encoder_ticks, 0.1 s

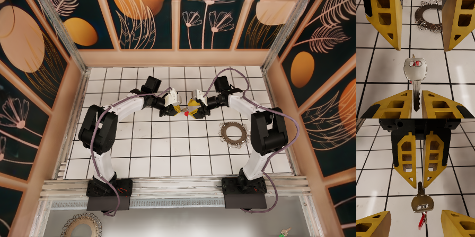R joints 16 103 69 -31 -59 -60, 334 -66 154, -2 88 -47, 100 1 -2, 45. L joints -27 109 75 -23 47 46, 339 -8 137, -1 -82 -57, -100 0 2, 5. Camera -154 14 957, 48 -2 -88, -2 -100 2
2235,3221,2838,1691,1377,1361,45,1739,3288,2902,1791,2583,2576,5

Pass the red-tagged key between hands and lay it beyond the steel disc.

2254,3236,2831,1750,1396,1402,44,1739,3288,2902,1791,2582,2576,0
